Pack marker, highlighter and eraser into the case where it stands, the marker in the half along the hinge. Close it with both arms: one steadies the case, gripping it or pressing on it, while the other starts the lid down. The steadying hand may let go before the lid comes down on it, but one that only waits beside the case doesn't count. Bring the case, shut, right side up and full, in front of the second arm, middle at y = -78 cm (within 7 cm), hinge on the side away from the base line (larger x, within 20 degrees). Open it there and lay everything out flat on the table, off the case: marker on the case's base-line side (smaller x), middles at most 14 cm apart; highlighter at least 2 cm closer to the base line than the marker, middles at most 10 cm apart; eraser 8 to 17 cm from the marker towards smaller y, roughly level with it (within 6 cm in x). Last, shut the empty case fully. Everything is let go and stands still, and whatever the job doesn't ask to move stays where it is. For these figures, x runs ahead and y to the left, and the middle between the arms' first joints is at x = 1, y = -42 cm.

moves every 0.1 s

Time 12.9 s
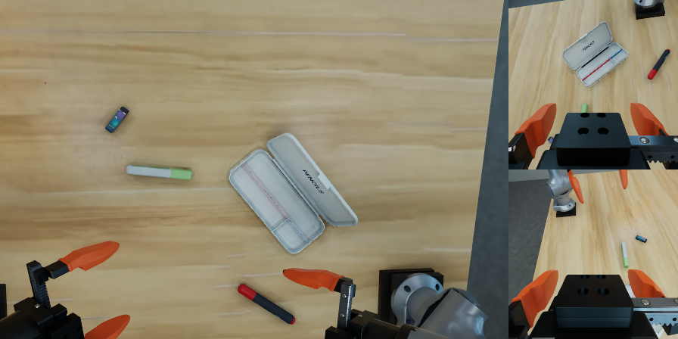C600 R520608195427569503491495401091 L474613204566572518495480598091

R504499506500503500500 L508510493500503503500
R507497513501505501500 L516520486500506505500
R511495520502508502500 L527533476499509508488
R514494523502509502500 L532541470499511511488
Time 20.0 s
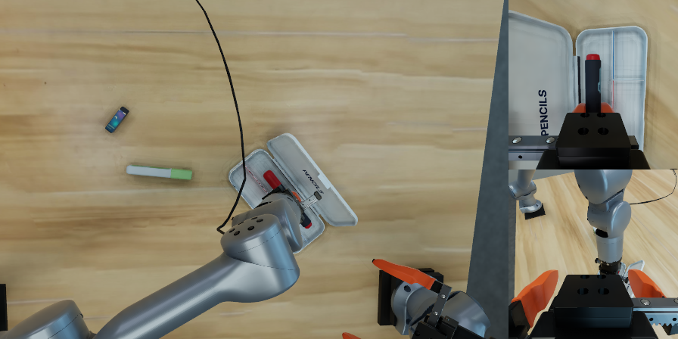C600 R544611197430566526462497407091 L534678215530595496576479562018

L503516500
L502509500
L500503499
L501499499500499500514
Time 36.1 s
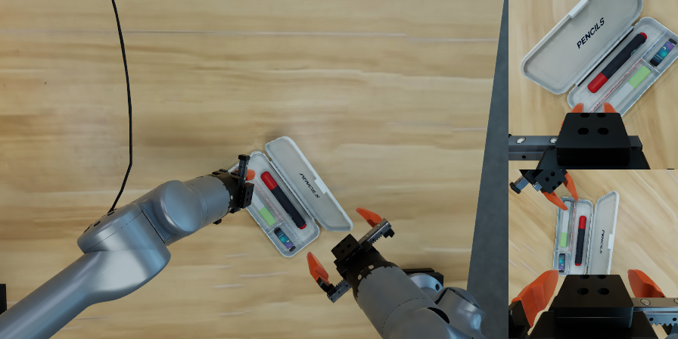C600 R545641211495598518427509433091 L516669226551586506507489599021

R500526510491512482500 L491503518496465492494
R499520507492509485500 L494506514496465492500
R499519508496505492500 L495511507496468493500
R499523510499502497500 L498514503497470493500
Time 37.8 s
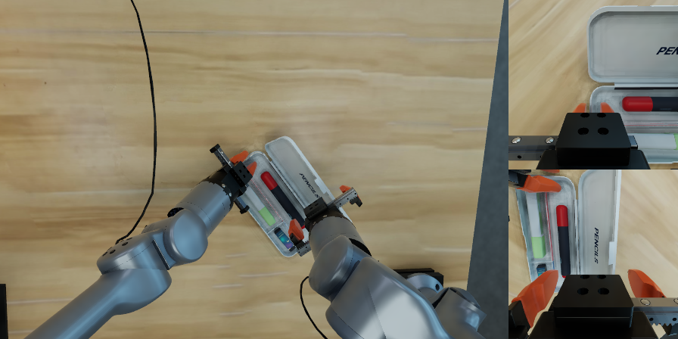C600 R545661215514599510422517440091 L518681234549579537439500579017

R501510499 L500502503
R501506499 L500499502500500500483
R501502500 L500499502500500500483
L500499502500500500494
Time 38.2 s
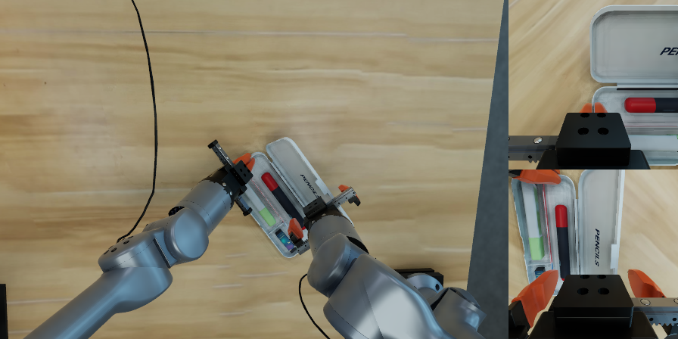C600 R546663215514599510422517440091 L518681234549579537439500579003

hold
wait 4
R494499496
R488498491
R484497489
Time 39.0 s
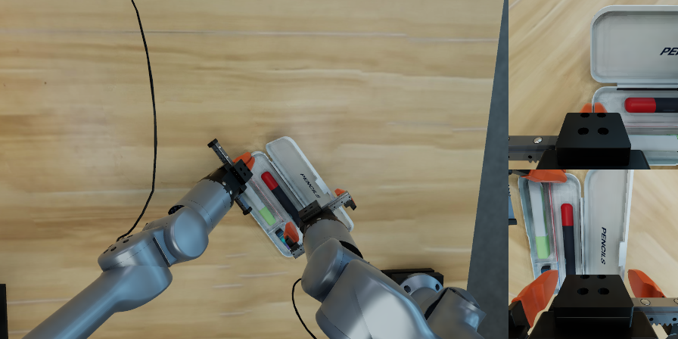C600 R543663213514599510422517440091 L518681235549579537439500579003

R484497489
R484496490
R484495489
R484496489
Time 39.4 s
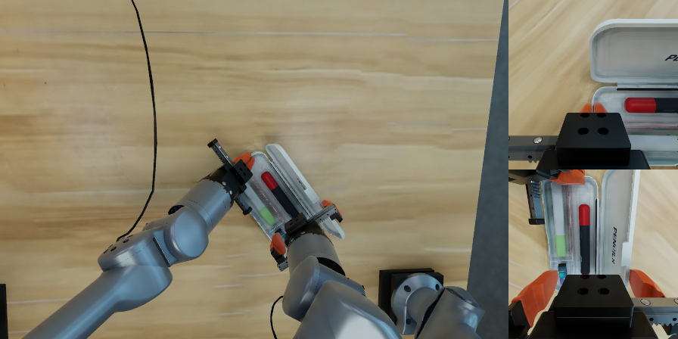C600 R538661209514599510422517440091 L518681235549579537439500579003

R484497489
R484498489
R485499490
R490500493
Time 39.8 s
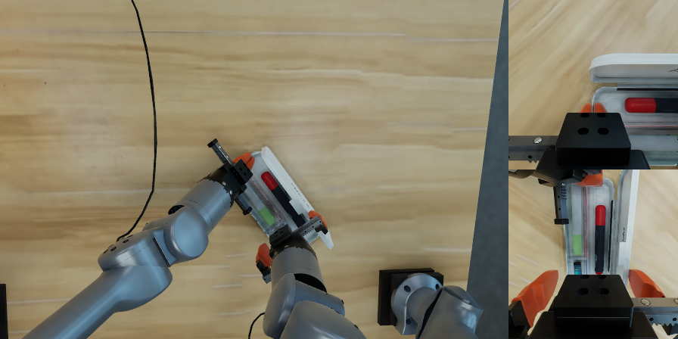C600 R532661205514599510422517440091 L518681235549579537439500579003

R495501496
R497500498 L500500500500500500514
R497500498 L500500500500500500512
R494501496 L492490497500500500510
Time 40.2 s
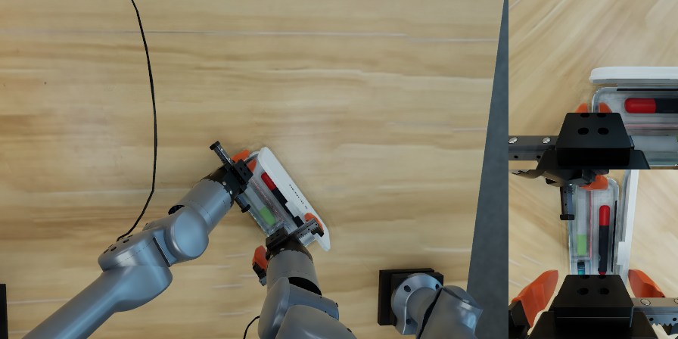C600 R531661204514599510422517440091 L517680234549579537439500579014

R491503493 L483481495
R490504492 L473479509501500500512
R490504493 L466483524500499500511
R489504493 L468488527500498500513
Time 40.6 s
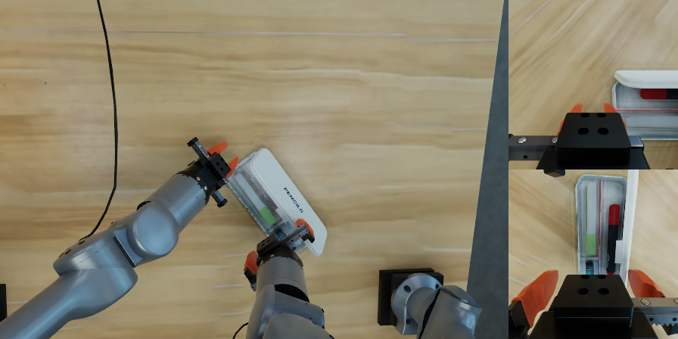C600 R528662201514598510422517440091 L507673239549578538439500579026

R489505493 L475490522500499500508
R493503496 L487495510500500500505
R497501498 L494499504
L499501499
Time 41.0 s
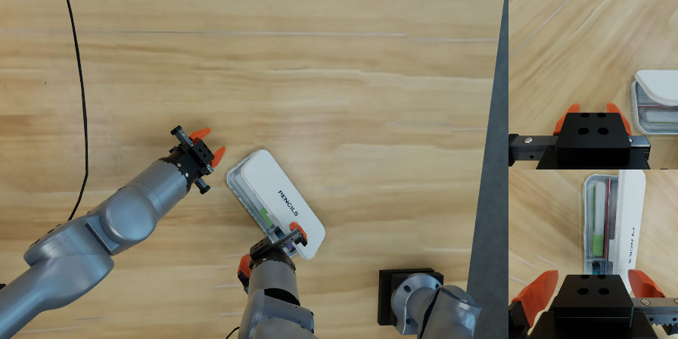C600 R526663200514598510422517440091 L502671243549578538439500579032

hold
hold
R504503503
R509506506499500501500
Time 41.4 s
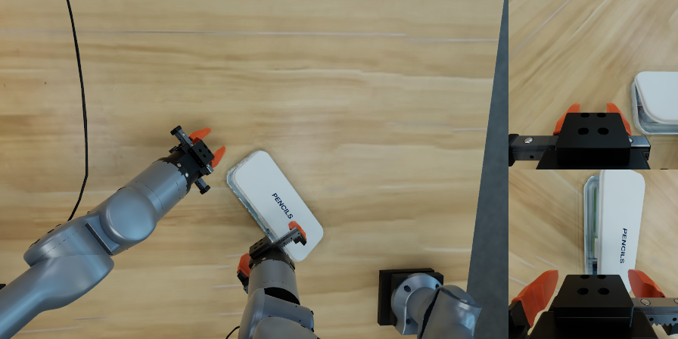C600 R526664200514599510422517439091 L502671243549578538439500579032

R513507508499500502500
R512507508499500502500
R511508507
R510509506
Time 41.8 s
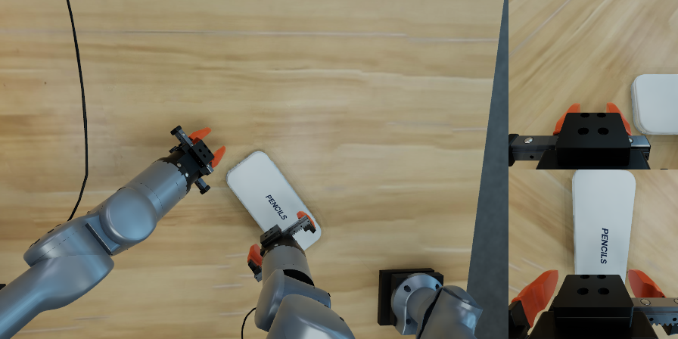C600 R530668203512599508422514439091 L502671243549578538439500579032

R509510505
R508511505
R505506503
R503502501
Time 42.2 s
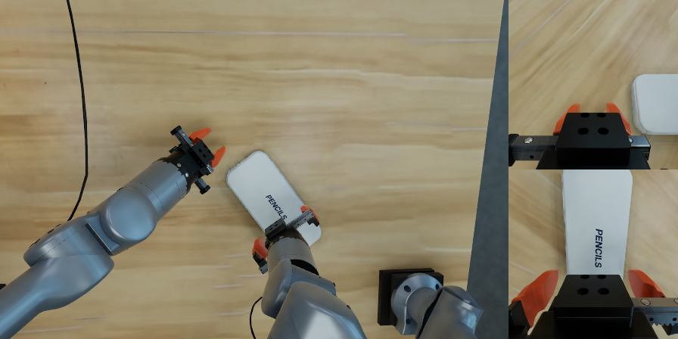C600 R532671205511599508422514439091 L502671243549578538439500579032

hold
hold
R502507500500501500500
R502514501
R506511503
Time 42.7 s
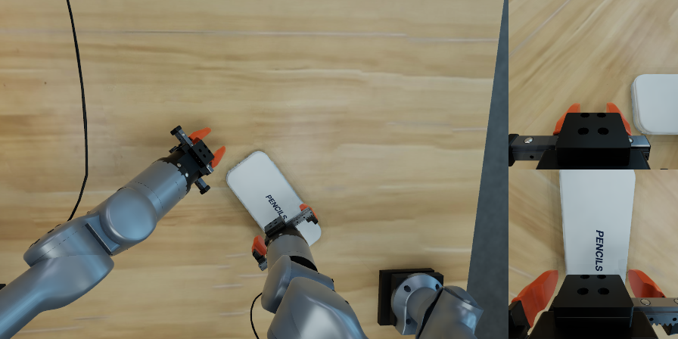C600 R532674205511599508422514439091 L502671243549578538439500579032

R510506505
R507502504
R503500502
hold
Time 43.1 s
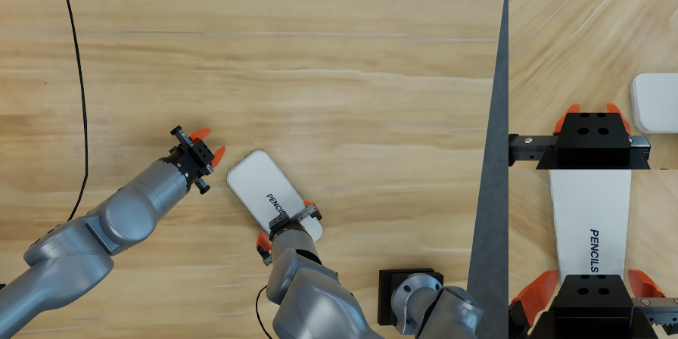C600 R534675206512599508422514439091 L502671243549578538439500579032

hold
R500501500
R500503500
R501504500
